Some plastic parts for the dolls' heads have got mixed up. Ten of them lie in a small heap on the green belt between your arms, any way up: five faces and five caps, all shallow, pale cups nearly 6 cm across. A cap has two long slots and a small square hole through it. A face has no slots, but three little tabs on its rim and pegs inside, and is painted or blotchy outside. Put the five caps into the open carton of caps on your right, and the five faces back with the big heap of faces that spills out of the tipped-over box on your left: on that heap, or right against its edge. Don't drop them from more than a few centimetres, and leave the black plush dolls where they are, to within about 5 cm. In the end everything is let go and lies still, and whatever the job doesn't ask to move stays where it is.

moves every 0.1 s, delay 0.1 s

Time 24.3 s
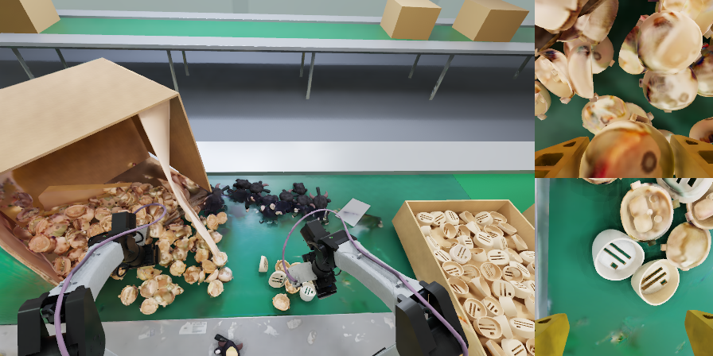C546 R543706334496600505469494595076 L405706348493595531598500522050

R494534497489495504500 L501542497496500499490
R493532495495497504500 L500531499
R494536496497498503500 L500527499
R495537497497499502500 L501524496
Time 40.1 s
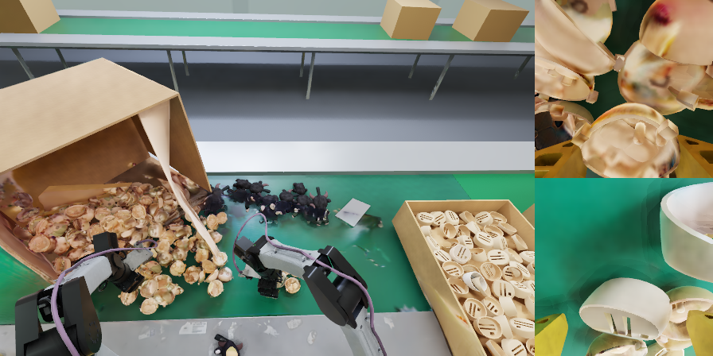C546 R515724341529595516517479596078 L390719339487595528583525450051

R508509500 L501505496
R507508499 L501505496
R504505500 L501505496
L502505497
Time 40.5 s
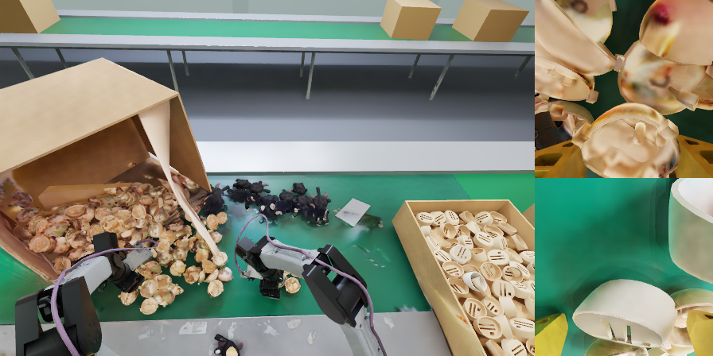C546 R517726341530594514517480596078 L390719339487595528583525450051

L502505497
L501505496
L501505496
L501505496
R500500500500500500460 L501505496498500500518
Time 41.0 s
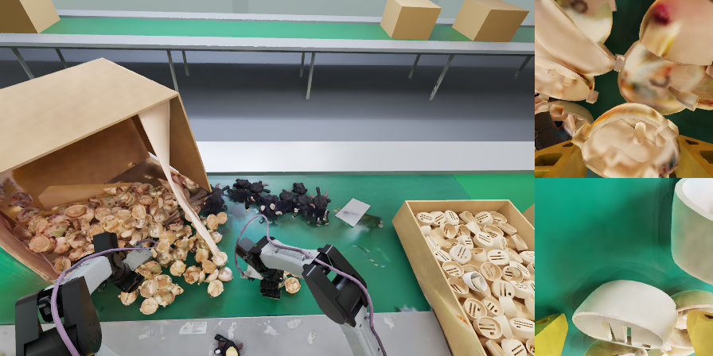C546 R517726341530594514516480597078 L390719339487595528583525451051

R500501500500500500460 L501505496498500500518
R500500499500500500463 L501505496498500500515
R500500499500500500465 L504504493497500498500
R500500499500500500465 L504503491496500498500
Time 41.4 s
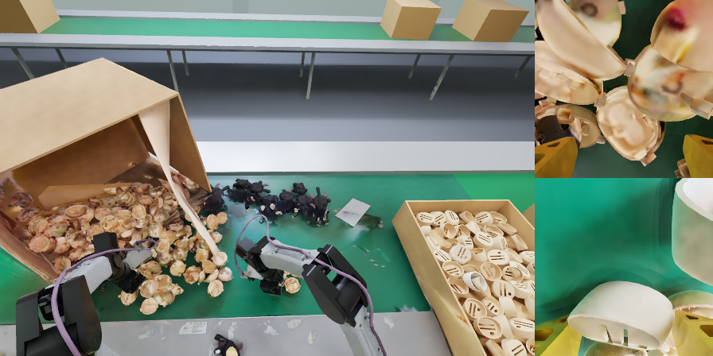C546 R517726341530594515516480597058 L389719341486594530583528451068

R500500499500500500465 L504504491496500498500
R496487498 L504489489496500498500
R492475496 L505475486497500498500
R490459494 L521462476496499497500
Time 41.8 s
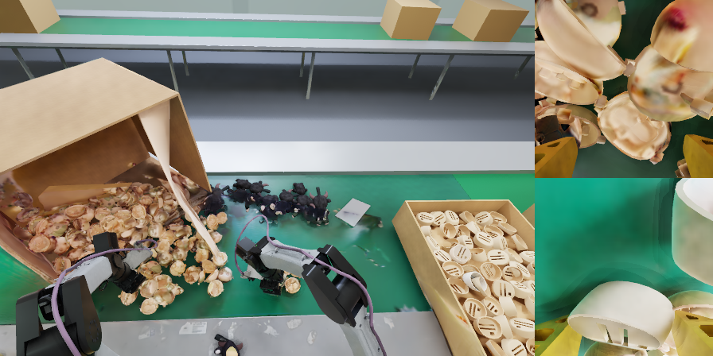C546 R517726341530594514516480597058 L389719340486595529583527451067

R487445493 L537452469497499495500
R506441492503506502490 L562458463497499492500
R527440491505511503490 L575470464498497490500
R555444493508517504490 L577478466500493490500
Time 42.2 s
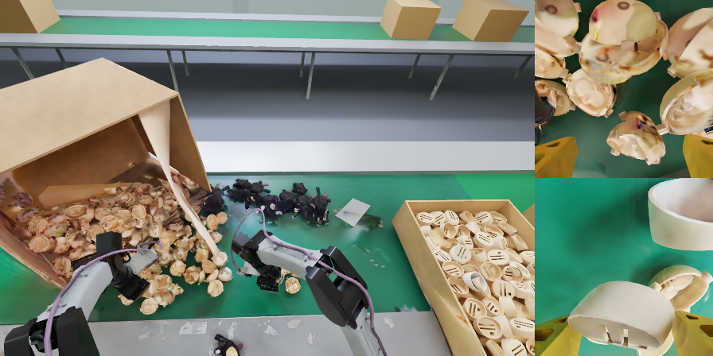C546 R515716340530594514517480597058 L402708330490597523583521447067

R573452497509521504490 L575479469501490490500
R582460500510523504490 L574478473503488490500
R579464503511523504490 L573477475504486490500
R574466504513522505490 L574479479504484490500
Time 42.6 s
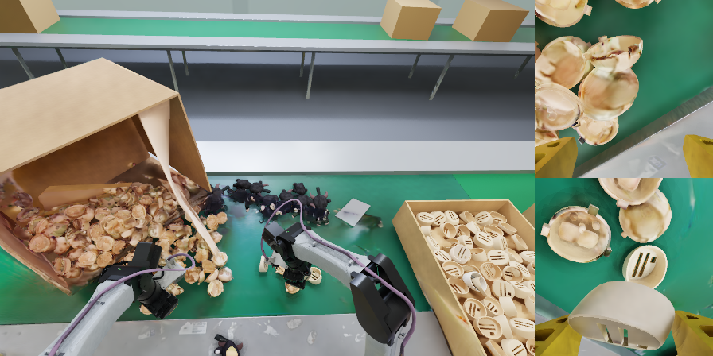C546 R539704339531594513538475589058 L429705317500599517582510444067

R572466506514520506490 L575481482504483490500
R572466506514519505490 L578483491504481489500
R573466506514518505490 L582481502506480488500
R573467506514517504490 L588480516507480487500
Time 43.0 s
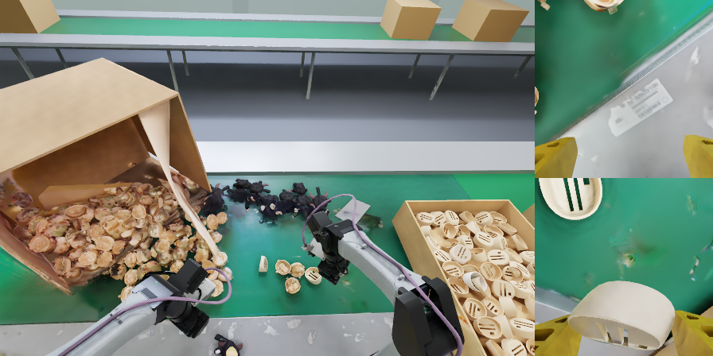C546 R565696340531594514561469573058 L454704305504599510584502446067

R573469505513516504490 L594480525508481485500
R571469506513516504490 L596481536507482487500
R570469507513515504490 L598481543506483490500
R569467510514514504490 L596482551504485494500
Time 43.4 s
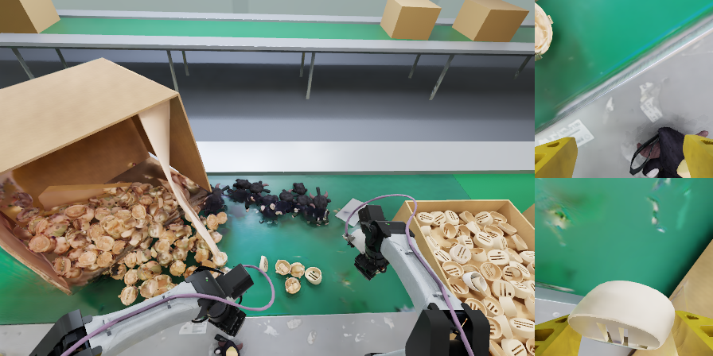C546 R592690339533594513578466552058 L479704307505600508589499455067

R570463514516514504490 L593482553502487496500
R572466516517514503490 L584484551500488499506
R573472516516514504490 L578485547498490501506
R574479515515514504490 L562486535497492502505
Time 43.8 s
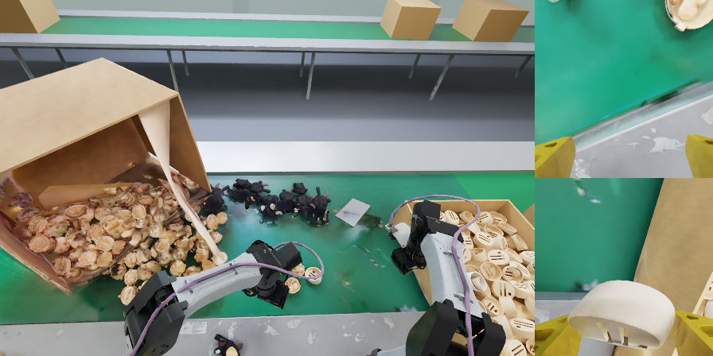C546 R618683339533593515588464529058 L508704323503600506593499464071

R575480516515515503490 L548487525497493502500
R576481516516515502490 L522487510498495502500
R577482516516515501490 L507486502499496502500
R579484515516516501490 L498487497
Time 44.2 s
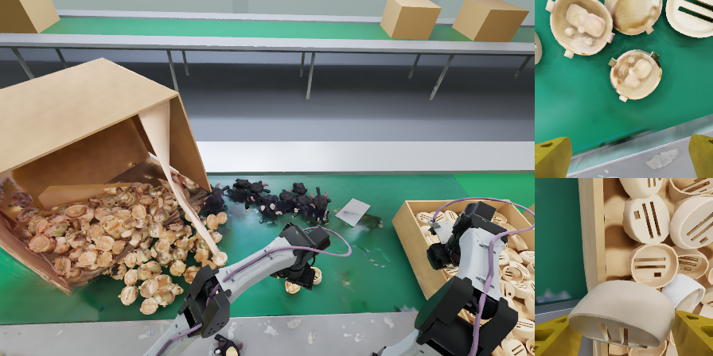C546 R644681340533593515594466506058 L524704333501600502595500469075

R579485515516517501490 L503487501502498498500
R577485515516518501490 L508489504503498496500
R574486512515518502490 L510490506504498495500
R559487510513516503490 L510490506504499495500
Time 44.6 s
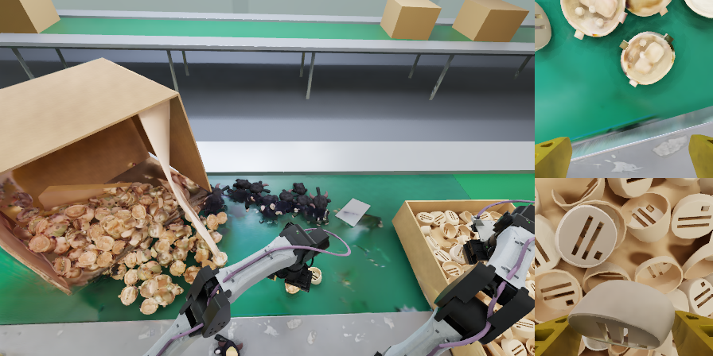C546 R672681342535592518593467484058 L522703331498600500595502470075

R545489508511513503490 L508494505503499496500
R519490505508508504490 L505497504503500498500
R502490505506504503490 L503498503
R493490505505502503490 L502498503
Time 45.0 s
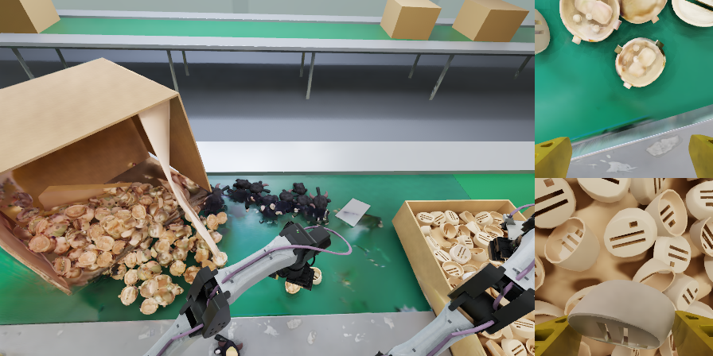C546 R689681343537591520590470469058 L523701331500600501596501471075

R494489506505501501490 L501498503
R497488507505501500490 L500498503
R498487508506500499490 L499499502
R499487507505500498490
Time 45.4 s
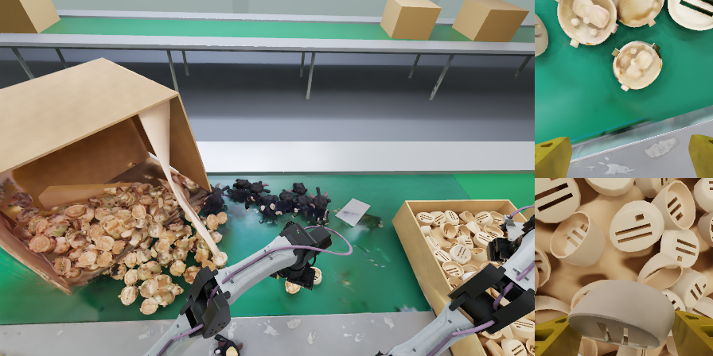C546 R688681342535592519591472468058 L524701332501600502596500470075

R499489506504500498490
R500490504503500498490
R501490503502500497490 L498499499
R501490503502499497490 L498499499
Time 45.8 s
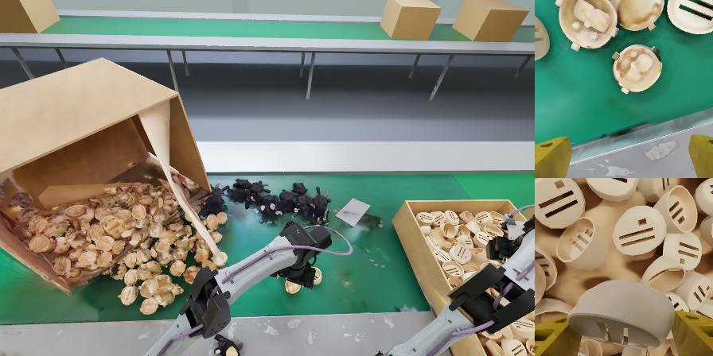C546 R687681343534592521591474467058 L524701332501600503596500470075

R501491502501499497490
R501491502
R501492501
R500493500
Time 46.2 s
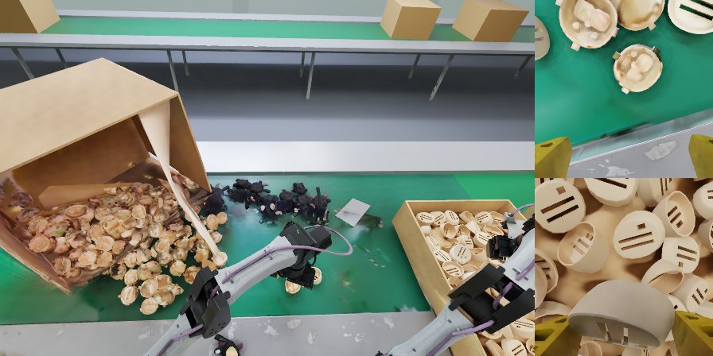C546 R687680344535591523590474467058 L524701332500600503596501470075

R500497499
hold
R500503498
R500504499
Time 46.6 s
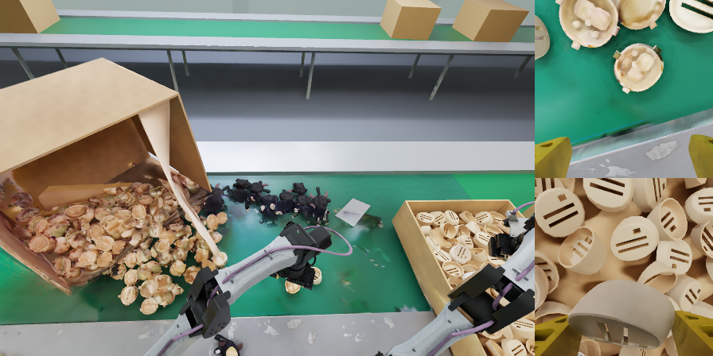C546 R687678344536590523590472467058 L524701332500600503596501470075

R500504499
R500504498
R500504498
R500503499
R500503499
R500503499
R500503499
R501513500 L505508504500497499500
R502522501 L511517508500494499500
R503532502 L513529511500493500500
R507532504 L516540513499492500500
R509522505503500496490 L511553509498494502500
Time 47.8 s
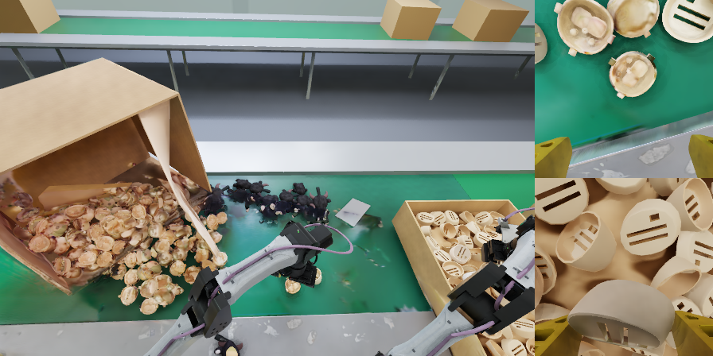C546 R686688343532592520591475468058 L526702334502600505596499473075

R511512506504500495490 L507557506498495502500
R511503506504500495490 L505553505498497501500
R510500506504500495490 L505549506
R507498504503501496490 L507543508
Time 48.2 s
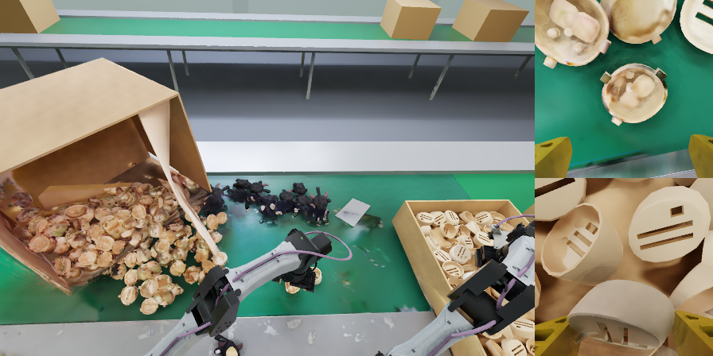C546 R688696344533592521591474468058 L526714334499600502597501476075

R504498502502501498490 L506544507
R503497501 L504535506
R502497500 L504528505
R501497500 L502524504
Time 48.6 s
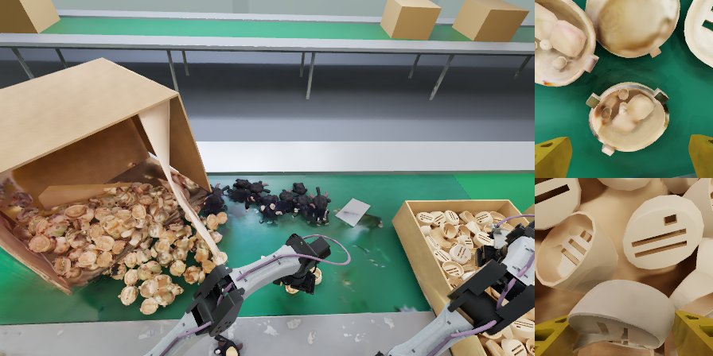C546 R689696345535591522591473467058 L528720335502600504597499476075

R501497500 L500524502498498502500
R501498500 L498524502498498502500
R501498500 L498524501498498503500
R501498500 L497521501498498503500
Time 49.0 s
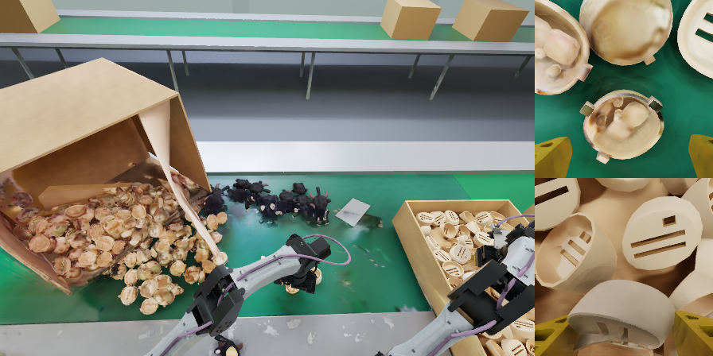C546 R689696345535591522590473467058 L529721336502600505597499476075

L497514500498498502500
L500504501
L502497501
L502495501
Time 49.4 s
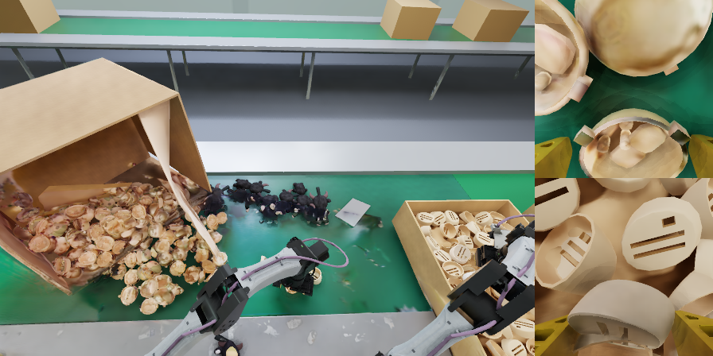C546 R689696345535591522590473467058 L527727336499600502597501478075

L502495500
L502496500
L502496500
L502496500
L502496500
L502496500
L502496500
R500499500500499500518 L502496501500500499460
R500499500500499500518 L501496501501500499460
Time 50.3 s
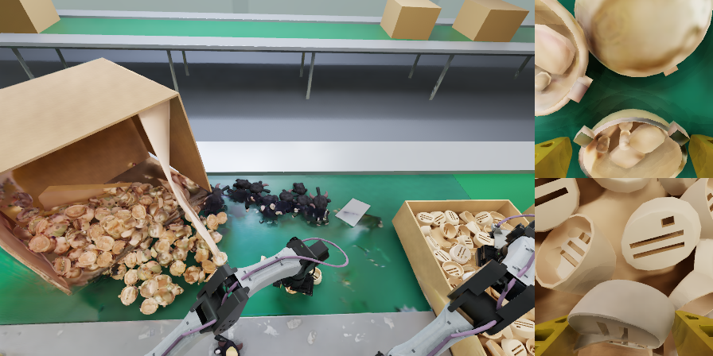C546 R689696345536591522590473467058 L528727336500600502598501478065

R500499501500499500516 L501497500500500500467
L499499499500500500473
L499499499500500500474
L499499499500500500474
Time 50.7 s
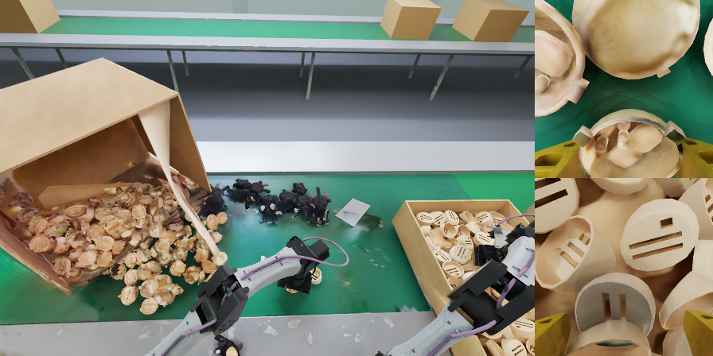C546 R689695345536591523590473467074 L528726336501600503598500478049

R495487499 L497486497
R491474499 L495473495
R472464500499497500500 L492457493
R453461500497493501500 L491443492
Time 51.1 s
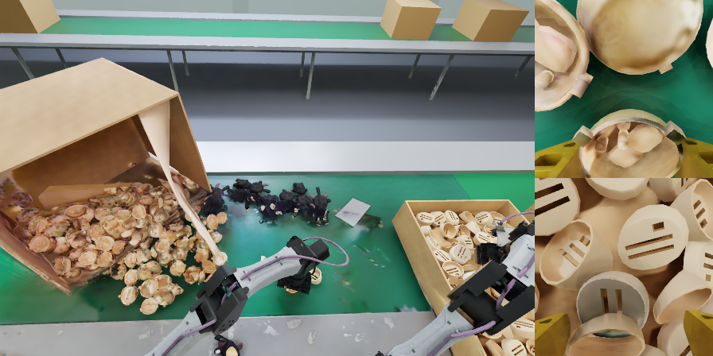C546 R689691345536590523590472467074 L527725336500600502598501478049

R428475501494488503500 L479442485503502497490
R414493502491485504500 L466447478505504496490
R408512501488483506500 L446463467506506496490
R411518500487483505500 L441474467509509493490
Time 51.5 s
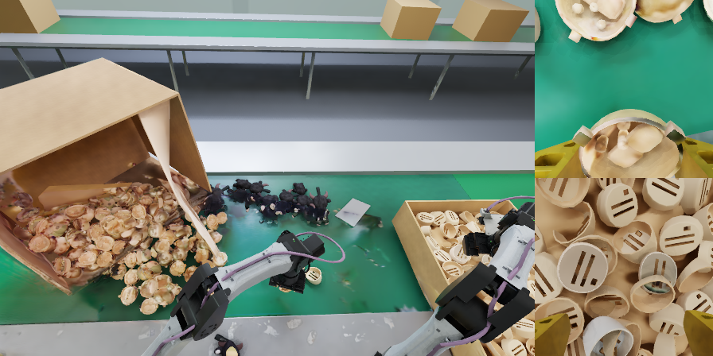C546 R667678347534590527593471478074 L518709329500600503597500478049

R416517500488483504500 L441484469512510491490
R416514498488484503500 L442486473514511490490
R416513497488484502500 L442487481515511489490
R416515497488485502500 L439487486515511489490
